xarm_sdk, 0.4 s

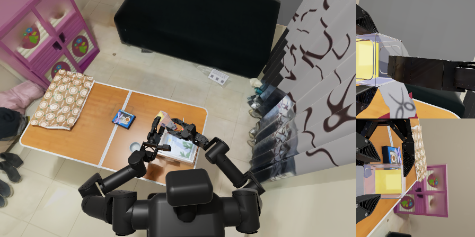R 491 67 173, 56 80 -23, 82 -58 -2, 56. L 517 122 161, 94 -33 -9, -18 -25 -95, 80. Camera 32 32 1317, 39 -1 -92, -1 -100 1
right.set_servo_cartesian([491.2, 67.4, 173.0, -174.7, -76.8, 49.7])
right.set_gripper_position(441)
left.set_servo_cartesian([517.0, 121.7, 161.1, -95.6, -17.4, -107.6])
left.set_gripper_position(629)

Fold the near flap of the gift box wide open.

right.set_servo_cartesian([495.1, 71.0, 236.5, -177.3, -74.0, 52.4])
right.set_gripper_position(398)
left.set_servo_cartesian([518.2, 124.4, 159.4, -95.8, -17.2, -107.2])
left.set_gripper_position(304)
